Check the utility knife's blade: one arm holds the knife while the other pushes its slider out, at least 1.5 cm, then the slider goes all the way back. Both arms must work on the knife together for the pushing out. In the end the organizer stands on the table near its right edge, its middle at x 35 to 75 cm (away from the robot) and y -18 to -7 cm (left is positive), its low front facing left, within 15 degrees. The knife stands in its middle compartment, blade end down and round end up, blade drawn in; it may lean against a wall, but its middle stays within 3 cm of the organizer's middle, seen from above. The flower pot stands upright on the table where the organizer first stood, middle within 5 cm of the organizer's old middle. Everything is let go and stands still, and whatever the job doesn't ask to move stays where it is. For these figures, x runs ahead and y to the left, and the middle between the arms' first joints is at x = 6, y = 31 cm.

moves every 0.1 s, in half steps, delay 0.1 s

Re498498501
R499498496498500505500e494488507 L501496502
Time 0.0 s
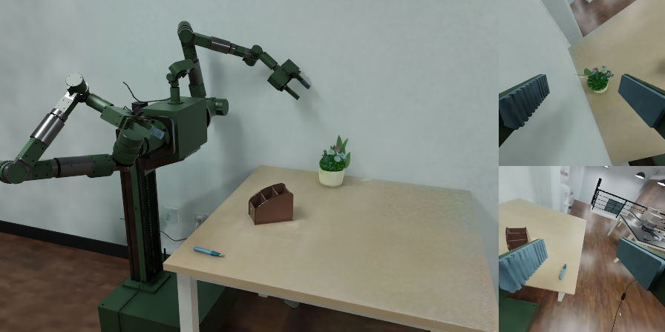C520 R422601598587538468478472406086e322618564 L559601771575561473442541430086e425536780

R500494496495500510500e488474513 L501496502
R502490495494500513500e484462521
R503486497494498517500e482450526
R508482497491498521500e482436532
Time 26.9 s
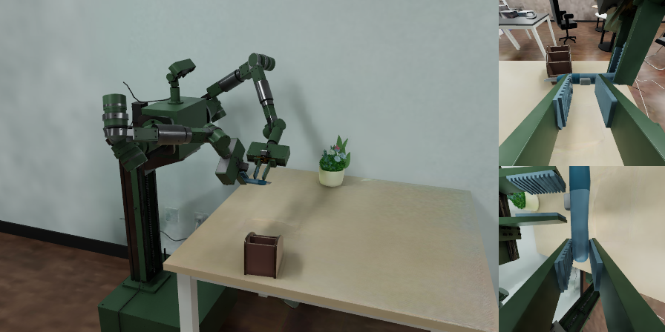C520 R492657642538579548473559424019e405582552 L504655642469546417406499534028e505562758

L499502496
L499504496
L497504497e510506505
L499502496e511506507
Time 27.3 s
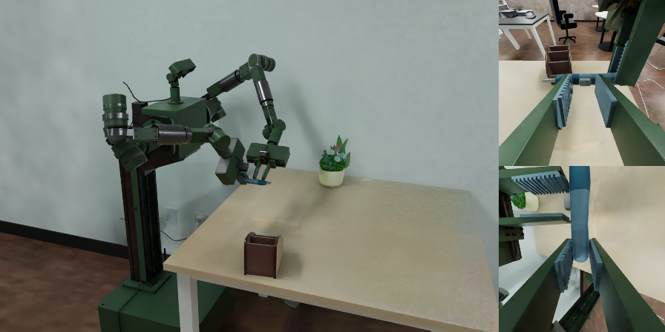C520 R492657642538579548473559424019e405582552 L503655641469546417406499534028e506563757

L500502496
L499502496
L497502499500500500472
L500500500500500500472
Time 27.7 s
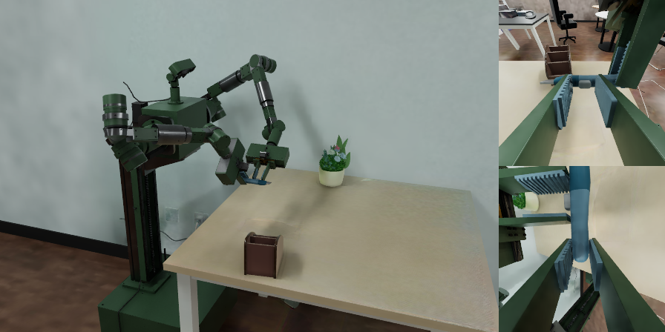C520 R492657642538579548473559424019e405582552 L504656641469546417406499534014e507564757

L500500500500500500487
L500500500500500500487
L500500500500500500487
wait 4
L504500499
L509500497
L511500496
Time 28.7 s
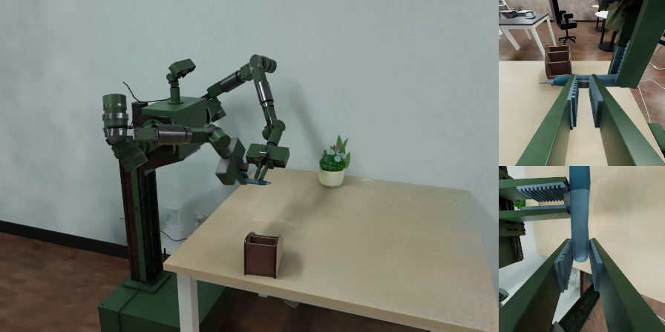C520 R492657642539579548473559424019e405582552 L504656641469546417406500534013e507564757

L509500497
L508500497
L507500495
L507500495
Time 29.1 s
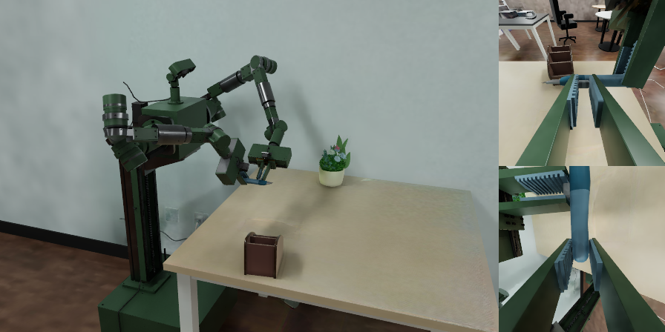C520 R492657642539579548473559424019e405582552 L506656640469546417406500534013e507565757

L506500498
L506500498
L506500498
L504500499
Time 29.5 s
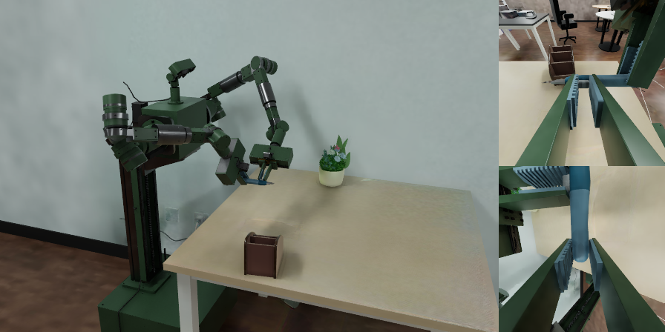C520 R492657642539579548473559424019e405582552 L507656639469546417406500534013e508566757

L504500499
L506500498
L506500498
L506500498
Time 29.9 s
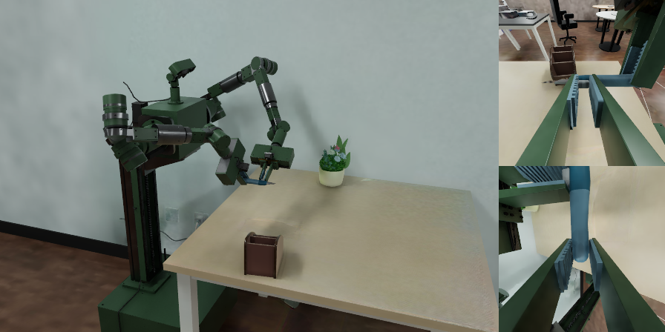C520 R492657642539579548473559424019e405582552 L508656639469546417406500534013e508566756

L506500498
L506498498
L508498497
L504500499
